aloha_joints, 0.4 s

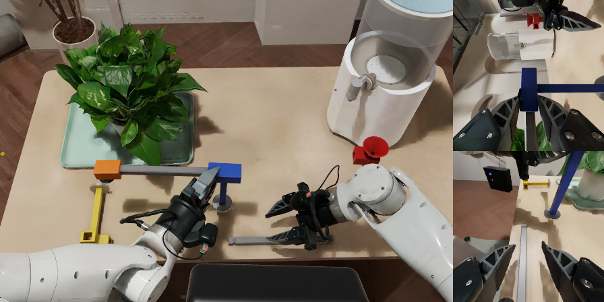R joints -65 -47 48 -89 12 11 64, 374 -55 61, -4 76 -65, 100 5 0, 46. L joints 33 -30 22 -114 20 34 41, 431 78 184, 86 -51 -1, 1 5 -100, 26. Camera -36 37 965, 56 2 -83, 3 -100 0
[0.575, -0.526, 0.388, -1.989, 0.344, 0.598, 0.724, 0.32, -1.130, -0.821, 0.840, -1.559, 0.204, 0.192, 1.119, 0.57]

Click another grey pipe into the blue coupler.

[0.575, -0.526, 0.388, -1.989, 0.344, 0.598, 0.724, 0.00, -1.150, -0.810, 0.829, -1.569, 0.185, 0.187, 1.105, 0.56]
